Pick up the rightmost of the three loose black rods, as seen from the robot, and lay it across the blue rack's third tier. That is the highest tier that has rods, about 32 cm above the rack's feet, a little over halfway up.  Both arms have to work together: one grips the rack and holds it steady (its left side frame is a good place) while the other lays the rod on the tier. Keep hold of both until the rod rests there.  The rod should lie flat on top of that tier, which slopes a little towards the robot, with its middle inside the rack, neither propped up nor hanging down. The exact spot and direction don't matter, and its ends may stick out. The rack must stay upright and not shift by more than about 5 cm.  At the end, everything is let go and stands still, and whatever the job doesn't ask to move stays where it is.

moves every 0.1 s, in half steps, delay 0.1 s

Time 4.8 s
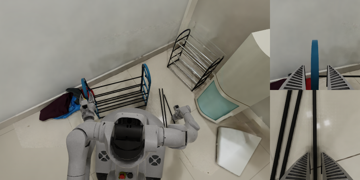C562 R609901374497599511597500523029e586759309 L413771383473533590596501529057e426723223

R496508504502500500491
R498506502
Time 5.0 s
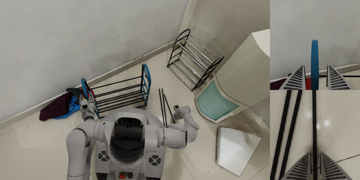C562 R609902374497599512597500523019e585759309 L413771383473533590596501529057e426723223

R500504502500500500495
R500504504500498500495
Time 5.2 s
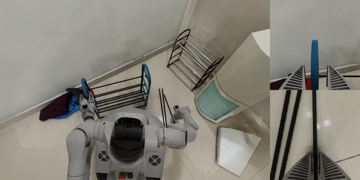C562 R609902374498599512597500523017e585760310 L413771383473533590596501529057e426723223

R498504504
R496502506
